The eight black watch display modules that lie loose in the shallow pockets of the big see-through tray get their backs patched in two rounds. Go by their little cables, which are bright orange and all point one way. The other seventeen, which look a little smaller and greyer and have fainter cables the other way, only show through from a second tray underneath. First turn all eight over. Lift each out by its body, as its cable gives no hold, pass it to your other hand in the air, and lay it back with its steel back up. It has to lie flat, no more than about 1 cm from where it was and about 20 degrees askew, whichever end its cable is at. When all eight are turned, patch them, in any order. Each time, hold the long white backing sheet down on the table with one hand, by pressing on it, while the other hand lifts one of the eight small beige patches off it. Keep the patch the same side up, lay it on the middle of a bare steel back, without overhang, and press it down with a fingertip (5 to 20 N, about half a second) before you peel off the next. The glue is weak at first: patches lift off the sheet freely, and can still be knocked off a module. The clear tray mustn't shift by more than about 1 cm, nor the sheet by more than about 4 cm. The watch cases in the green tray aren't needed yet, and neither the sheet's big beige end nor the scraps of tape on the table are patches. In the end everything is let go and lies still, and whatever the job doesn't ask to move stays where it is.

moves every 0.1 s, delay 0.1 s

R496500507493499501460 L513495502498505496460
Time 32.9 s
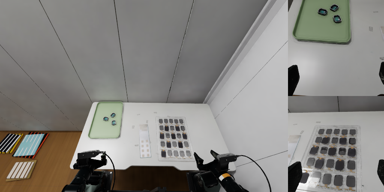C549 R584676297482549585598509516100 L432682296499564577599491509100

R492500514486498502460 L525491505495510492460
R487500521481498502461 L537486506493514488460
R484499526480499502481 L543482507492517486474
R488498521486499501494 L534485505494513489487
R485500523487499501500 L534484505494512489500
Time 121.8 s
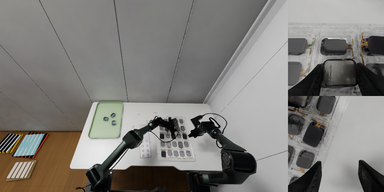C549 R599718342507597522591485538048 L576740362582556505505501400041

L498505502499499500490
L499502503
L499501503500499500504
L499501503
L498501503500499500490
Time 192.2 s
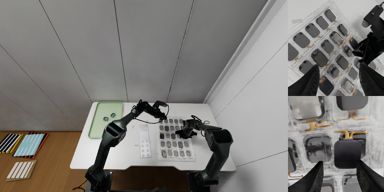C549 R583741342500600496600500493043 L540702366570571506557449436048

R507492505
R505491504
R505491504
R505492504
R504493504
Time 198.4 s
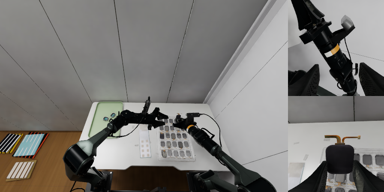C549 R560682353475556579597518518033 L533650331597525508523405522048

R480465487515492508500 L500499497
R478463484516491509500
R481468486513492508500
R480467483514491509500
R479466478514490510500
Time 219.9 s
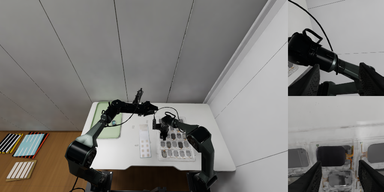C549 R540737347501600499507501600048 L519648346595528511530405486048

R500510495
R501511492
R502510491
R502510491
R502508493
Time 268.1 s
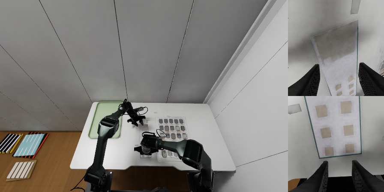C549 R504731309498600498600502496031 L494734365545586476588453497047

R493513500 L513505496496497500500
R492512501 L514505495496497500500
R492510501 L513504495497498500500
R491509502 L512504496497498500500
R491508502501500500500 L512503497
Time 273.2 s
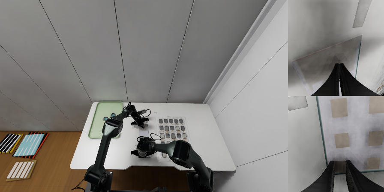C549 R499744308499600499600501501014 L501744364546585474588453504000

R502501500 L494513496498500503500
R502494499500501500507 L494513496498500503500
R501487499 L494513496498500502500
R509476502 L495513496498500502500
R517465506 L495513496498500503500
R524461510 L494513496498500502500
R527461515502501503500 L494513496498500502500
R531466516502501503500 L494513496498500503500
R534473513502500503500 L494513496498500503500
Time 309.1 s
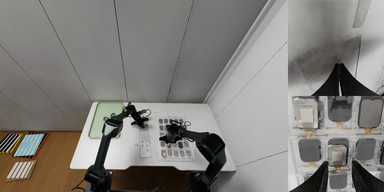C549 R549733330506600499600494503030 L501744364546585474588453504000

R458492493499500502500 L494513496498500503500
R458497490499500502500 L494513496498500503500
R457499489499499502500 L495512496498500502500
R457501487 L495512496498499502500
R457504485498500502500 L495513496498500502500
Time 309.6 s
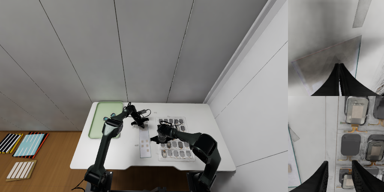C549 R532731328503600501600497506030 L501744364546585474588453504000

R459505484498500502500 L494513496498500503500
R460509482 L494513496498500503500
R463511481498500502500 L494513496498500503500
R467511481 L495513496498500502500
R477507487 L495512496498499502500
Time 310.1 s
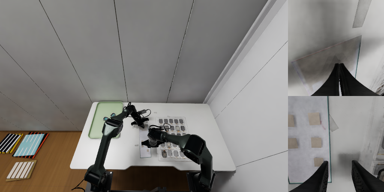C549 R516736322502600499600498509030 L501744364546585474588453504000

R482509491 L495513496498500502500
R485510493500501502500 L494513496498500503500
R486512494 L494513496498500503500
R486510494 L494513496498500503500
R488507495 L494512496498500502500
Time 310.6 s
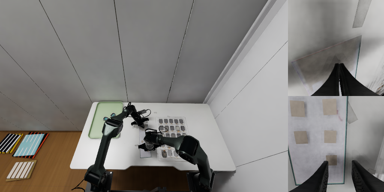C549 R512741318503600499600498510030 L501744364546585474588453504000

R490506497 L495512496498499502500
R492506498 L495512496498500502500
R493506499 L494513496498500503500
R494507499 L494513496498500503500
R494507499 L494513496498500503500
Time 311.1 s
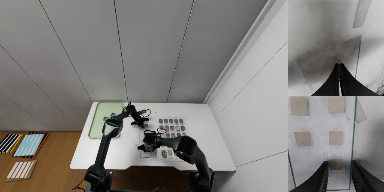C549 R510744318502600499600498510030 L501744364546585474588453504000

R495504498 L495512496498500502500
R495503498 L495512496498499502500
R495503498 L495513496498500502500
R495503498 L494513496498500503500
R495503498 L494513496498500503500
R495503498 L494513496498500503500
R495503499 L495513496498500502500
R496503499 L495512496498499502500
R496503499 L495512496498500502500
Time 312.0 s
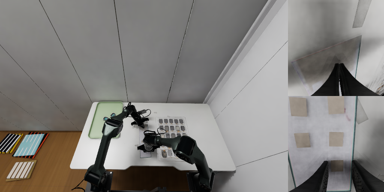C549 R510744318502600499600498509030 L501744364546585474588453504000

R496502499 L494513496498500503500
R496502499 L494513496498500503500
R496502499 L494513496498500503500
R496503499 L494513496498500502500
R496502499 L495512496498499502500
R497502499 L495512496498500502500
R496502499 L494513496498500503500
R496502499 L494513496498500503500
R496502499500499501480 L494513496498500503500
R497503499500499501480 L495513496498500502500
R500503499499499500491 L495512496498499502500
R503502499 L495513496498500502500
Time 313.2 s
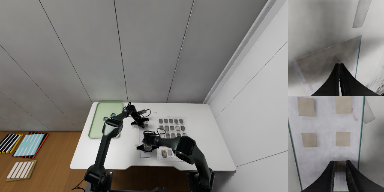C549 R508744318500600499600500508014 L501744364546585474588453504000

R503502500 L494513496498500503500
R503502500 L494513496498500503500
R503495500499500499507 L494513496498500503500
R503488500 L495513496498500502500
R506479508 L495512496498499502500
R509470516 L495512496498500502500
R516467526500501499500 L494513496498500503500
R521467534 L494513496498500503500
R524470536 L494513496498500503500
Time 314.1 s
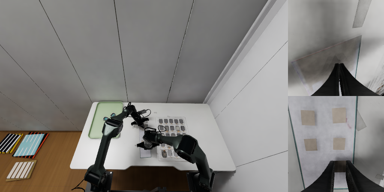C549 R509740322499600498600501507014 L501744364546585474588453504000

R527474536500501499500 L495512496498500502500
R529477536 L495512496498499502500
R531478536501501499500 L495513496498500502500
R523481525 L494513496498500503500
R525482525501501499500 L494513496498500503500
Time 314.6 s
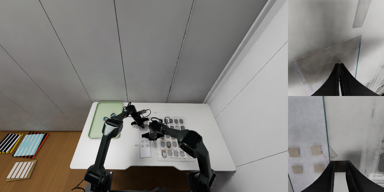C549 R518735336499600498600501504014 L501744364546585474588453504000

R530482528 L494513496498500503500
R534482531501500499500 L495512496498500502500
R528484524 L495512496498499502500
R529485523500500498500 L494513496498500502500
R533487524500501498500 L494513496498500503500
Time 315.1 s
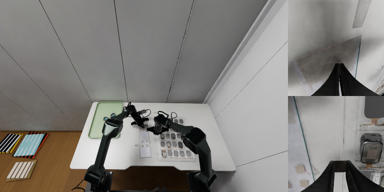C549 R527733347498600498600502501014 L501744364546585474588453504000

R538488527 L494513496498500503500
R532491520 L494513496498500503500
R533493518500500497500 L495513496498500502500
R535495518 L495512496498499502500
R535496518500500498500 L495512496498500502500
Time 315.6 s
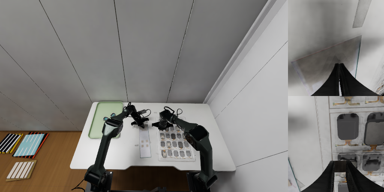C549 R537732356498600499600502499014 L501744364546585475588453504000

R534496517 L494513496498500503500
R523494511 L494513496498500503500
R517497507500500498500 L494513496498500503500
R515500506 L494512496498500502500
R514502505 L495512496498499502500
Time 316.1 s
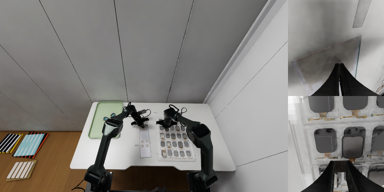C549 R546734360499600498600501497014 L501744364546585475588453504000

R513501506 L495513496498500502500
R513500506 L494513496498500503500
R512500504 L494513496498500503500
R512500504 L494513496498500503500
R512500503 L494512496498500502500
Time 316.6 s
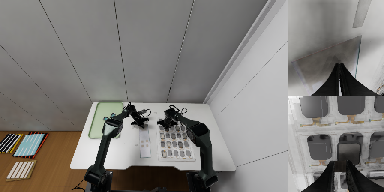C549 R548738362499600498600501497014 L501744364546585475588453504000

R512499502 L495512496498499502500
R510497501 L495513496498500502500
R509495501 L494513496498500503500
R508493500 L494513496498500503500
R508493500 L494513496498500503500
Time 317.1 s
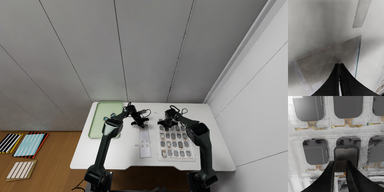C549 R549739362499600498600501497014 L501744364546585475588453504000

R508493500 L495512496498500502500
R508493500 L495512496498499502500
R507493500 L495513496498500502500
R504493500 L494513496498500503500
R502495500 L494513496498500503500
R501497499 L494513496498500503500
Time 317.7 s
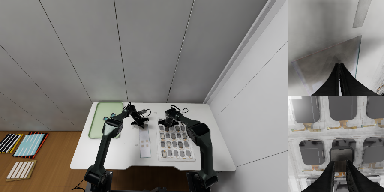C549 R551738363499600499600501498014 L501744364546585475588453504000

R500499498 L495512496498500502500
L495512496498499502500
L495513496498500502500
L494513496498500503500
L494513496498500503500
R501503500 L494513496498500503500
R501506500 L495513496498500502500
R502508500 L495512496498499502500
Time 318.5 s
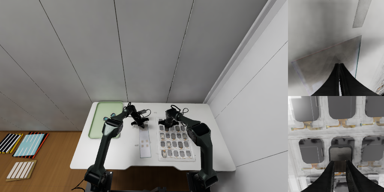C549 R551738362500600498600500498014 L501744364546585475588453504000

R501509501 L494513496498500502500
R501511502 L494513496498500503500
R500510503 L494513496498500503500
R500509503 L494513496498500503500
R500507502 L495513496498500502500
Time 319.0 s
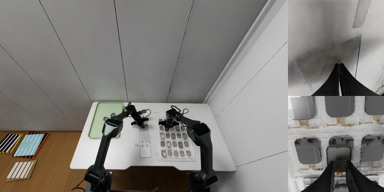C549 R552739362500600497600500497014 L501744364546585475588453504000

R500506502 L495512496498499502500
R499505502 L495512496498500502500
R499505502 L494513496498500503500
R500504502 L494513496498500503500
R500503501 L494513496498500503500
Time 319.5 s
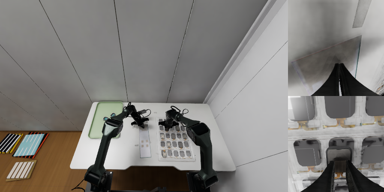C549 R552741362500600498600500497014 L501744364546585475588453504000

L495513496498500502500
L495512496498499502500
L494513496498500502500
L494513496498500503500
L494513496498500503500
L494513496498500503500
R500500500500501500516 L495512496498500502500
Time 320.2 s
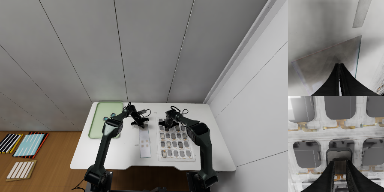C549 R552741362500600498600500498014 L501744364546585475588453504000

R500500500500500500516 L495513496498499502500
R500500500500500500508 L495513496498500502500
L494513496498500503500
L494513496498500503500
L494513496498500503500
R501496500 L494513496498500502500
R501492500 L495512496498500502500
R510493499500500496500 L495512496498500502500
R517495498500500492500 L494513496498500503500
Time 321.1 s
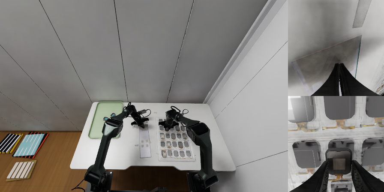C549 R552741362500600498600500498030 L501744364546585475588453504000

R515498498500501493500 L494513496498500503500
R510501498500501496500 L494513496498500503500
R505506495498501498500 L495513496498500502500
R503512494497501499500 L495512496498499502500
R503515492496501498500 L495512496498500502500
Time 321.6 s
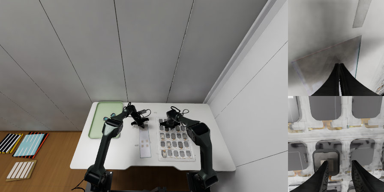C549 R556742362506600499600494499030 L501744364546585475588453504000

R504519490495501498500 L494513496498500503500
R504518490495501498500 L494513496498500503500
R504517490496501498500 L494513496498500503500
R504517490496501498500 L494513496498500502500
R504517490495501498500 L495512496498500502500
R504517490495501498500 L495512496498500502500
R504517490496501498500 L494513496498500503500
R503508494497501499500 L494513496498500503500
R501498498499501500500 L494513496498500503500
R501490498 L495513496498500502500
R501481497 L495512496498499502500
R486474495 L495512496498500502500
R471467493500500501500 L494513496498500503500
R460472490 L494513496498500503500
R454479486501499502500 L494513496498500503500
R454485483500499503500 L494512496498500502500
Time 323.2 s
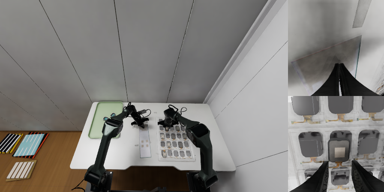C549 R549735361507600498600493501030 L501744364546585475588453504000

R466489487 L495512496498499502500
R467491486500500502500 L495513496498500502500
R464492483500500502500 L494513496498500503500
R459493480500500502500 L494513496498500503500
R467495483 L494513496498500503500
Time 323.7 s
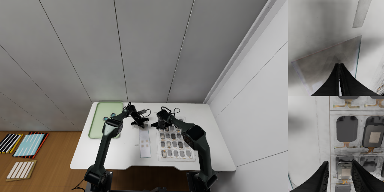C549 R535732355505600500600495503030 L501744364546585475588453504000

R468497481499500502500 L495512496498500502500
R466499478498500502500 L495512496498499502500
R462500475499499502500 L495513496498500502500
R469499479 L494513496498500503500
R470501477499500502500 L494513496498500503500
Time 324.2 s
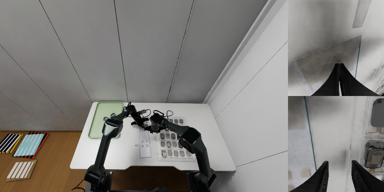C549 R522732348504600500600496506030 L501744364546585475588453504000

R468502476498500502500 L494513496498500503500
R464504473499500502500 L495513496498500502500
R470502478 L495513496498499502500
R470504476499500503500 L495512496498500502500
R469506474499499503500 L494513496498500503500
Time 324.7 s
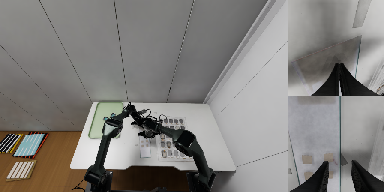C549 R511734338504600499600497509030 L501744364546585475588453504000

R468507472 L494513496498500503500
R474505478 L494513496498500503500
R478507481 L494513496498500502500
R481509484499501503500 L495513496498500502500
R483510486 L495512496498500502500
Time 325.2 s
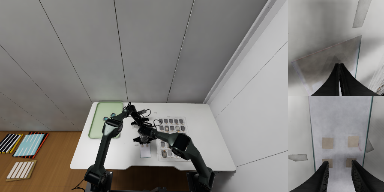C549 R503738330503600499599497511030 L501744364546585475588453504000

R486509487 L494513496498500503500
R488507488 L494513496498500503500
R492506491 L494513496498500503500
R495507494 L495513496498500502500
R496508495 L495512496498499502500
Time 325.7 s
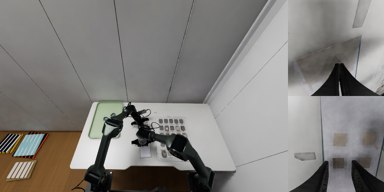C549 R499742327501600499599499511030 L501744364546585475588453504000

R497509495 L494513496498500502500
R497509495 L494513496498500503500
R497507495 L494513496498500503500
R497504496 L494513496498500503500
R497504496 L494513496498500502500
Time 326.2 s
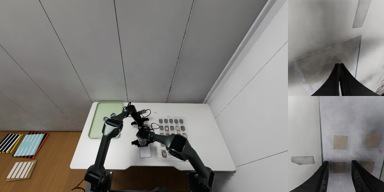C549 R499744327501600499599499510030 L501744364546585475588453504000

R497504495 L495512496498499502500
R497503495 L495512496498500502500
R497503496 L494513496498500503500
R497503496 L494513496498500503500
R497503496 L494513496498500503500
R497503497 L495512496498500502500
R498503497 L495512496498499502500
R498502497 L494513496498500502500
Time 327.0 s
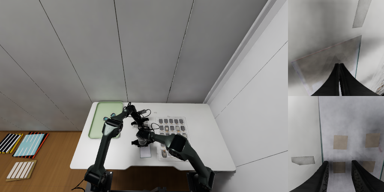C549 R499744327501600499600499509030 L501744364546585475588453504000

R498502497 L494513496498500503500
R498502497 L494513496498500503500
R498502498 L494513496498500503500
R499502498 L495512496498500502500
R499502498 L495512496498499502500
R499502498 L494513496498500502500
R499502498 L494513496498500503500
R499502498 L494513496498500503500
R500502498 L494513496498500503500
R500502498 L494512496498500502500
R500502498 L495512496498499502500
R500502498 L495513496498500502500
R500502498 L494513496498500503500
R500502498 L494513496498500503500
R500502498 L494513496498500503500
R500502498 L494513496498500502500
R500502498500499500481 L495512496498499502500
R500502498500499500481 L495512496498500502500
R502502499499499499491 L494513496498500503500
R505501500 L494513496498500503500
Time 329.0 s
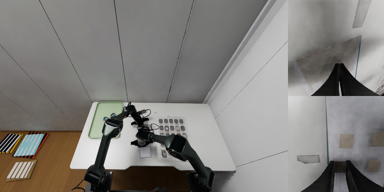C549 R497744326499600500600501510014 L501744364546585475588453504000

R505501500 L494513496498500503500
R505501500 L494512496498500502500
R505495499499500498507 L495512496498499502500
R505488500 L495513496498500502500
R510479505 L494513496498500503500
R515471510 L494513496498500503500
R525467519 L494513496498500503500
R532464527501502500500 L495513496498500502500
R534467530 L495512496498499502500
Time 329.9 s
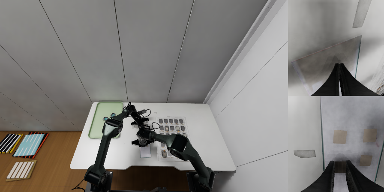C549 R500741327500600497599500510014 L501744364546585475588453504000

R538471529 L494512496498500502500
R541474527502502499500 L494513496498500503500
R544475526 L494513496498500503500
R545476526502502499500 L494513496498500503500
R546478526 L494512496498500502500
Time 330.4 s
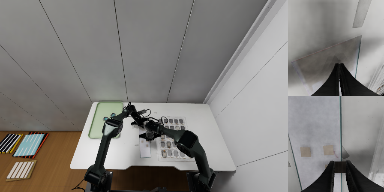C549 R513735336500600497600501506014 L501744364546585475588453504000

R547479525502502499500 L495512496498499502500
R548481523503502499500 L495513496498500502500
R549482521503501499500 L494513496498500503500
R549483520503501500500 L494513496498500503500
R550485518504501500500 L494513496498500503500
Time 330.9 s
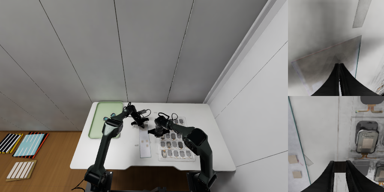C549 R531733342500600495600500503014 L501744364546585475588453504000

R550486516504501500500 L495512496498500502500
R550488514504501499500 L495512496498500502500
R550491512504501499500 L494513496498500503500
R547493510504501499500 L494513496498500503500
R542493508503501499500 L494513496498500503500
